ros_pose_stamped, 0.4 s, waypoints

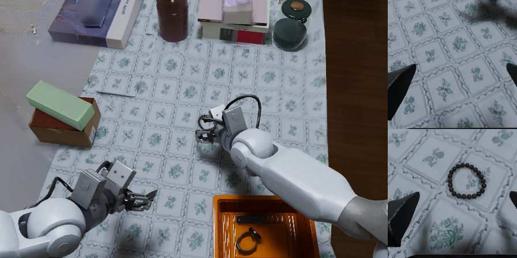R 675 50 56, 60 37 -71, 52 -86 0, 97. L 419 199 173, 64 -30 -71, -43 -91 0, 98. Camera 92 20 1015, 50 7 -86, 14 -99 0
right_pose: {position: {x: 0.6747, y: 0.0495, z: 0.0556}, orientation: {x: -0.890, y: -0.248, z: -0.367, w: 0.105}}
right_gripper: {position: 0.0973}
left_pose: {position: {x: 0.4190, y: 0.1992, z: 0.1725}, orientation: {x: 0.902, y: -0.202, z: 0.373, w: 0.083}}
left_gripper: {position: 0.0981}

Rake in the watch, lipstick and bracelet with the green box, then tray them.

right_pose: {position: {x: 0.6958, y: 0.0511, z: 0.0449}, orientation: {x: -0.888, y: -0.253, z: -0.370, w: 0.103}}
right_gripper: {position: 0.0984}
left_pose: {position: {x: 0.4190, y: 0.1991, z: 0.1726}, orientation: {x: 0.902, y: -0.202, z: 0.372, w: 0.082}}
left_gripper: {position: 0.0984}
